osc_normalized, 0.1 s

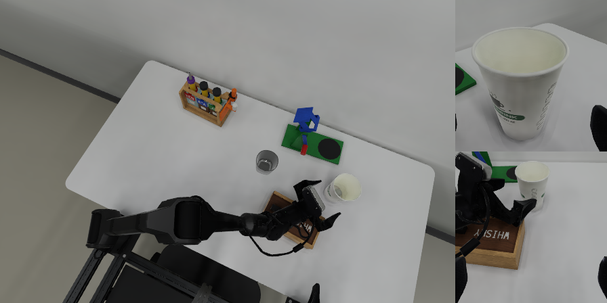R 104 -296 230, 84 4 -54, 5 -100 -1, 100. L 352 -241 91, 73 -63 -29, -65 -76 0, 100. Camera 109 -19 869, 31 14 -94, 42 -91 0

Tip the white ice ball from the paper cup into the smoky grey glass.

[0.000, 0.000, 0.000, 0.000, 0.000, 0.000, -1.00, 0.044, -0.040, -0.011, 0.000, 0.000, 0.000, -1.00]
